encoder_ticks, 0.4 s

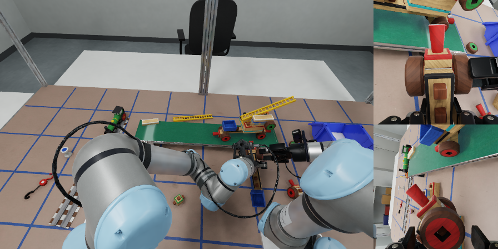R joints 49 -99 133 -79 -40 -64, 382 -254 183, 16 87 -46, 10 -48 -87, 68. L joints -141 -112 -117 6 98 -44, 349 -215 162, 55 -48 -68, -21 -87 45, 32. Camera -110 57 897, 67 3 -74, 6 -100 1
2606,920,3560,1150,1598,1324,68,448,775,716,2115,3168,1546,32

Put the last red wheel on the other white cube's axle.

2579,917,3542,1192,1580,1297,67,448,775,716,2115,3168,1546,0
